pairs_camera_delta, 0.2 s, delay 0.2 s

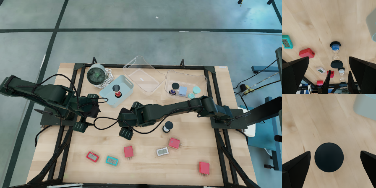R -75 142 817, -48 18 86, 39 -84 39, 65. L -230 120 779, 40 48 78, 26 -88 40, 69. Camera 935, 1 -41 -91

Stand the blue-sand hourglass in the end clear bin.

R: position x=-9 y=+15 z=+19 rotation rx=+0.0 ry=+0.4 rz=+1.1 grip=+1 | L: position x=+0 y=+0 z=+0 rotation rx=+0.0 ry=+0.1 rz=-0.1 grip=+1
